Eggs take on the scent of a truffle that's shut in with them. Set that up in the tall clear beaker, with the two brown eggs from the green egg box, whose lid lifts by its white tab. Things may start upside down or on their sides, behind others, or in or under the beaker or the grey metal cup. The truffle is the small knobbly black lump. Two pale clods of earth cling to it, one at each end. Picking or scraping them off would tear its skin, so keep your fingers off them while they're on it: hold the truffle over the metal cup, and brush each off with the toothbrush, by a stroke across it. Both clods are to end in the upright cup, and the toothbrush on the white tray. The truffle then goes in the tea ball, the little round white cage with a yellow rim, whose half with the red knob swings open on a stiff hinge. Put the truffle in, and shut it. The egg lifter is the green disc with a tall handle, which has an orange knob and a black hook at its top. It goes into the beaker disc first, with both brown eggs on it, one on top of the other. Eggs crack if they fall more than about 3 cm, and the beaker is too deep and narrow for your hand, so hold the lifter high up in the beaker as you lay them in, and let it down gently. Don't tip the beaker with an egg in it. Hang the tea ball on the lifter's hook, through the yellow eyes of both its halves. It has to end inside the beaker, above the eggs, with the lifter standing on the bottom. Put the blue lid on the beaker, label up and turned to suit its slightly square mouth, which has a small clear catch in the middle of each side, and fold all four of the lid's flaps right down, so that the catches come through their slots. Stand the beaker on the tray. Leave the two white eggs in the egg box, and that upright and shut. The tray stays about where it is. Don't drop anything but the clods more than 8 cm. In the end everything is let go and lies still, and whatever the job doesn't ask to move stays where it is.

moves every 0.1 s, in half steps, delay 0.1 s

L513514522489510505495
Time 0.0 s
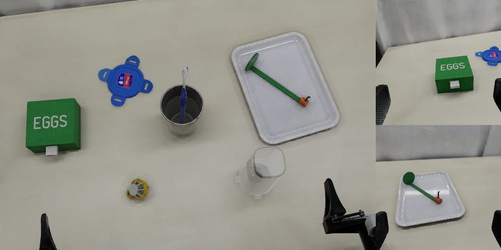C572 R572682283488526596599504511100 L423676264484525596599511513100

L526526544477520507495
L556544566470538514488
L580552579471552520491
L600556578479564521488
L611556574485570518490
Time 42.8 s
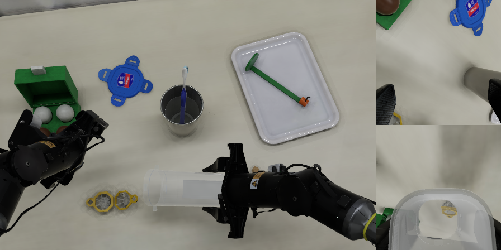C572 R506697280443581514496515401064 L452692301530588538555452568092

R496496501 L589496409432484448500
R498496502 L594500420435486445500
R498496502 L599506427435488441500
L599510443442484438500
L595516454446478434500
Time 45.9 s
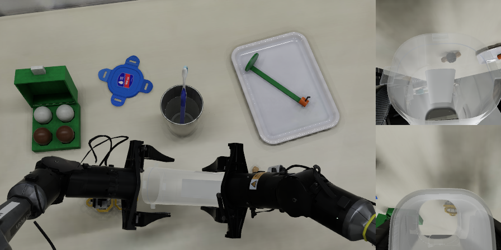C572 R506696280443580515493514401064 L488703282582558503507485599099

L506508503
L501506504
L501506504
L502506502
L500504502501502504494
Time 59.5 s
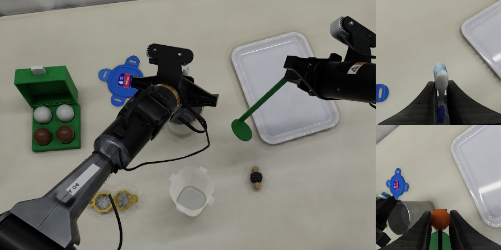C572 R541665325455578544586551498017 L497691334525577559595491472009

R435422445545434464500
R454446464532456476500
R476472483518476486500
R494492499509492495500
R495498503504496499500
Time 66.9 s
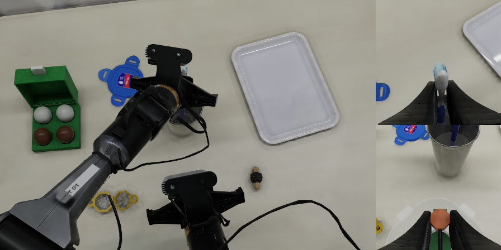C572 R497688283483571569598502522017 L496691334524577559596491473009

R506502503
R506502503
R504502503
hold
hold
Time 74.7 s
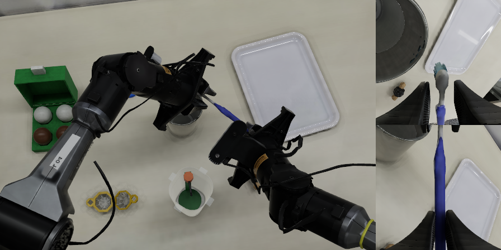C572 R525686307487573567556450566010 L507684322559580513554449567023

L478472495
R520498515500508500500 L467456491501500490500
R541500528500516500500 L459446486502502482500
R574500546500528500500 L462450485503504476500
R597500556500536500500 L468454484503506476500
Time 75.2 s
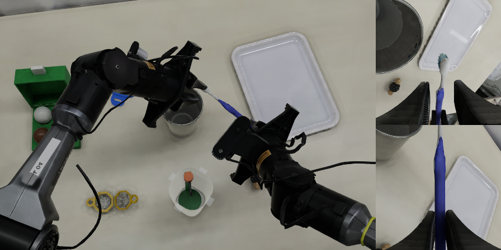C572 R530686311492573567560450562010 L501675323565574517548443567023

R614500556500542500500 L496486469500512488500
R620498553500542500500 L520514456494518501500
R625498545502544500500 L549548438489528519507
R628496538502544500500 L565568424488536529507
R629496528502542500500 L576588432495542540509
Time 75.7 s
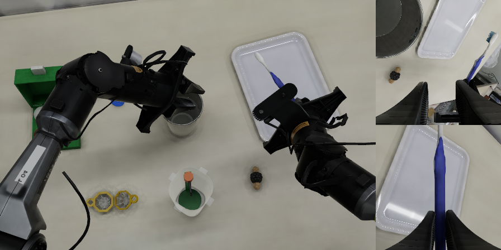C572 R554686321512574566575449542010 L504676315566575509555444562029

R632496522502542500500 L578596446504544545506
R615494514502536500500 L580598464514544546507
R594496507502530500500 L580598477520546545505
R556496502502518502500 L577598470523546541505
R526496500502508502500 L572596459521546539500
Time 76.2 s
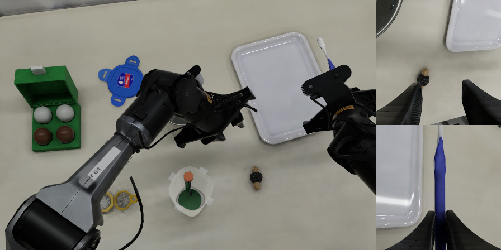C572 R575686324528574562583449523010 L520693308546589500581458540039

R510496499 L559590437517544537500
R504494501 L549584424512544534500
R504494501 L533566424506536529500
R504494501 L519554432503530525500
R504496501 L506532458502518516500
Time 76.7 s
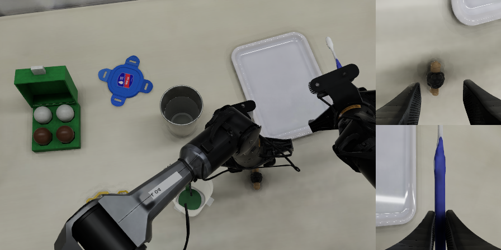C572 R577686324529574561583449521010 L533709293525597498596475510040

L497520479501510510500
L491516491499504508500
L489514494499504508500
L489514494499504508500
L489514494499504508500
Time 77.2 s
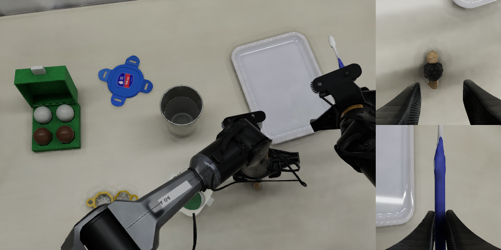C572 R577686324529573561584449521010 L534710291523597498597477506040

L491512495499502506500
L495510495
L499506496
L501502496
hold
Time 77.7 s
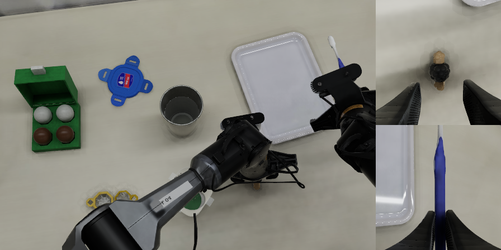C572 R577686324529573561584449521010 L533712291521598498598480506040

hold
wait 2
L506520503
L510540503
L512552504
L514554504
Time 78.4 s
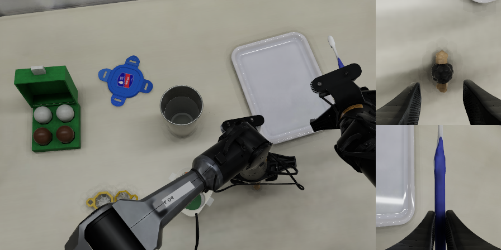C572 R577686324529573561584449521010 L533715290519598496598481506040

L514544504
L514536504
L511520506
L509510505
L510502503
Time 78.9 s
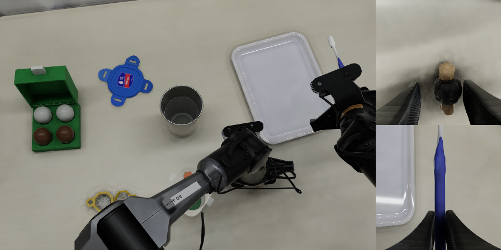C572 R577686324529573561584449521010 L533723290518598496598482506040

L508500503
L507500505
L507500505
L506498503500500498494
L504498503500500498494
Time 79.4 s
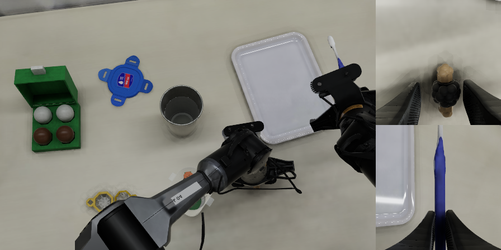C572 R577686324529573561584449521010 L534724290519598497598481505039

L504496503500500498488
L504496503500500498488
L504496503498500500488
L504496503500498500488
L500496500500500500494
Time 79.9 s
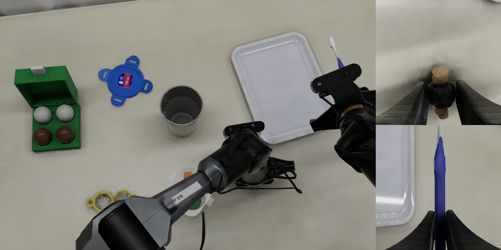C572 R577686324529573561584449521010 L535724291520598497598481505026

L498496498498500500494
L496472497498500500494
L496448497498500500504
L498412518506510489500
L499384536513518478500
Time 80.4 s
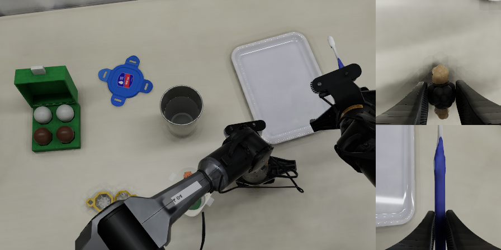C572 R577686324529573561584449521010 L535719290520598496598480504026

L489380563526530471500
L477386584534534472500
R478494495496506514500 L461400594539538479500
R457488488493510525500 L451412596542540486500
R424482480484516544500 L439420593545540492500
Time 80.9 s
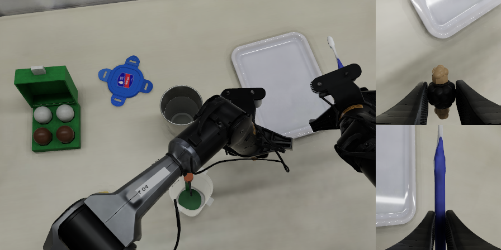C572 R576686324527575561585452520010 L531699303535594506592467479026

R403478473478518558500 L435420592547542494500
R388482465471518565500 L426422587549544499500
R380484462469516568500 L416430583548546502500
R374484461467512568500 L403440572548550504500
R370484462464510570500 L395450562545556508500
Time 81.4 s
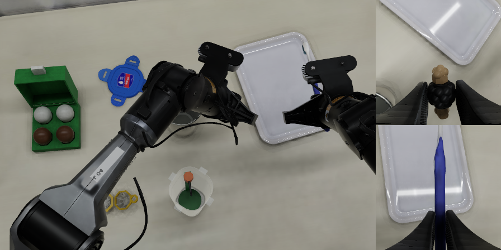C572 R557682318501589546599493512010 L515685320541589521579477443026

R370482464462508570500 L396476534536562503500
R370478464462506570500 L404496511529568498500
R371472466462506570500 L433526485515558492500
R375466467462508570500 L462546471506544487500
R379462469460508569500 L487558474499524490500
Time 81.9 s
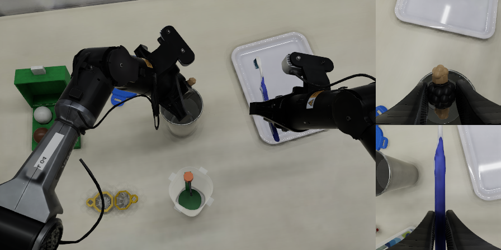C572 R532678311461588526591541501010 L496684326551584520548491413026

R381458468458508569500 L500560486499512494500
R387458467457508565500 L502554500
R392458465455508563500 L501556504
R410476466461506549500 L499540504
R424496463469502538500 L499522504
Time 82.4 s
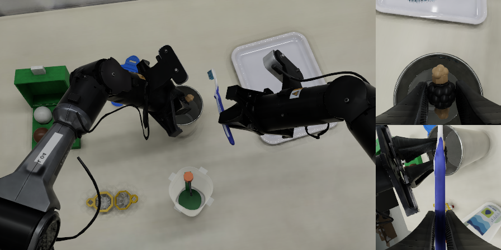C572 R511670306427568511564573478010 L495694323555582515540489409026

R446522468479498521500 L498510502
R459536474488498511500 L498506502
R474528486495498505500 L498506502
R483516494 L498506500
R488506498 L498506500
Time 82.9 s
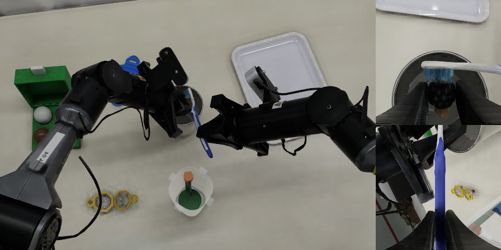C572 R503674301420560505556577469010 L495696323555582515540489409026

R490504499 L500504500
R490504497
R492502497
R496500497
hold
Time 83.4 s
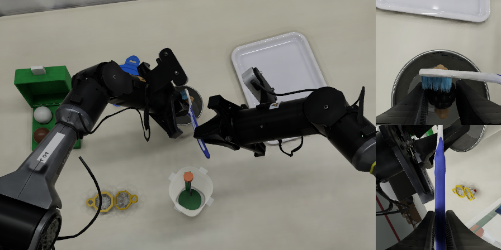C572 R502674301419559504555578469010 L495696323555582515541489409026

hold
hold
R506512499
R512522500
R516528500
R520530501
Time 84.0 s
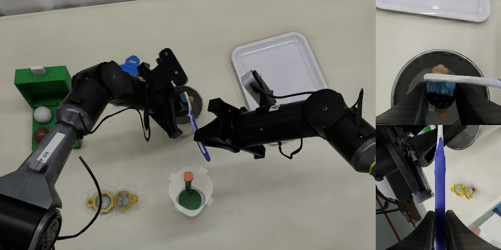C572 R502677300419558503555578470010 L495696323555582515541489409026

R520530503
R522534501
R518528502 L500496502
R510514501 L500496502
R506504503
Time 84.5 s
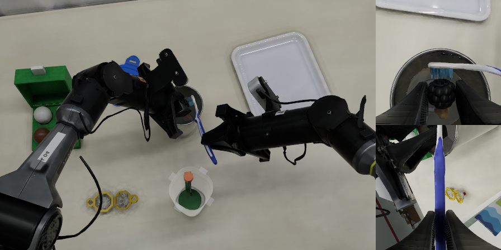C572 R505682300419559504555578470010 L495697323555582515541489409026

R504502503
R499480506
R495458509
R490434511 L500496500493488493500
R487420506 L500494500485476488500
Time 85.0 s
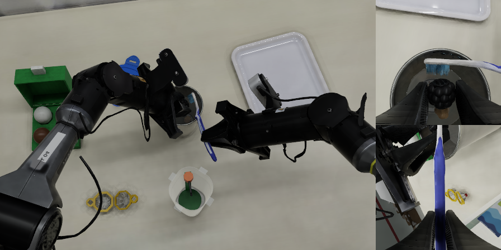C572 R505679302419559505554578468009 L495697323555582515541488410026

R508444497512490489500 L498494500476462483500
R532474490519484478500 L496496499468454480500
R549494482533472466500 L494496501464448479500
R555498479544462458500 L496496499465448477500
R553496479550454456500 L496494499465446477500
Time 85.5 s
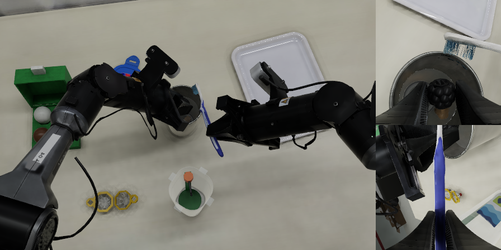C572 R510674301428569505568572485009 L496696323561577517563465430026

R549494480555450455500 L496494499465446477500
R544496486553448455500 L496494501465448477500
R544494490553448455500 L496494501465448477500
R543494496553448455500 L496496499465448477500
R542494502552448457500 L496496499465446477500
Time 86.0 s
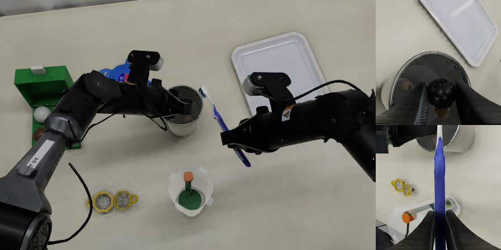C572 R518675298450586509583545533009 L496694324566572522575442468026

R541492508553448455500 L494496499466452479500
R540492516553448455500 L494496499470456482500
R537488521553448455500 L496498499482472487500
R535488527551448454500 L496500499491486495500
R530488530551448454500
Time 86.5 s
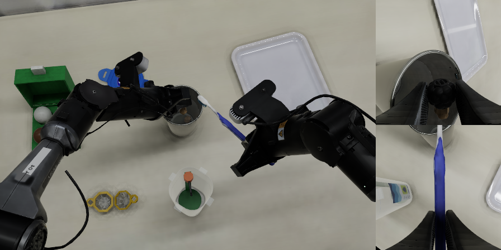C572 R524676298470593520572509569009 L495694324567569528572431497026

R526488534550448456500 L497500495
R521488537548448456500 L497500495
R517490537549448454500 L497500495
R509490538547446454500 L498502498
R503492537545446454500 L498504498
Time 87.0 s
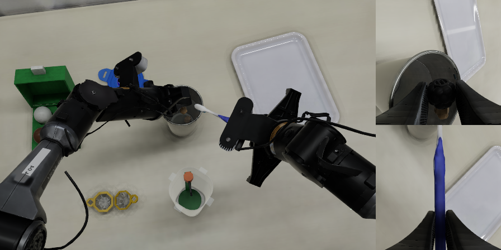C572 R529677303489590541533464587009 L495693324567569528572430499026

R497492536540448457500
R493498533536452460500
R489508539526468475500
R486518545516482486500
R489512535509492495500
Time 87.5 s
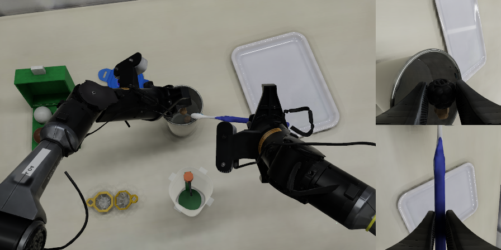C572 R528678308495583555498445583009 L495694324567569528572431499026

R495502524506498499500
R500494514
R500490512
R500490512
R500490512
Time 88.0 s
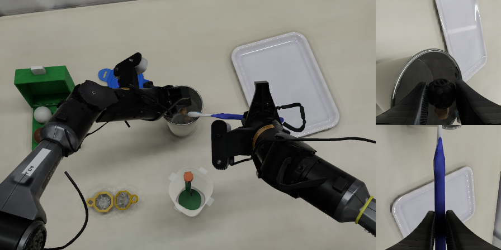C572 R527680311495583556495444583009 L495694324567569528572431499026

R499492510
R499494506
R497494504
R498496502
R498496502
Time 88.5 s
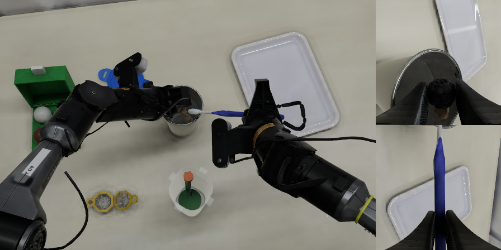C572 R527679312495582557495443582009 L495694324567569528572431499026

hold
hold
hold
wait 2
R492508499
R482514498
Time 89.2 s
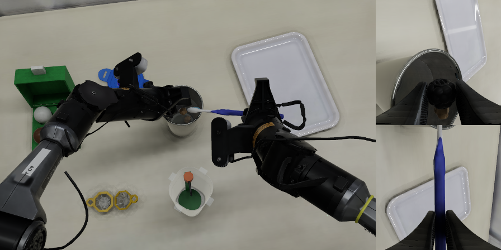C572 R527679312495582557496442582009 L495694324567569528572431499026

R474518497
R466518495
R466518495
R464518495
R476512497
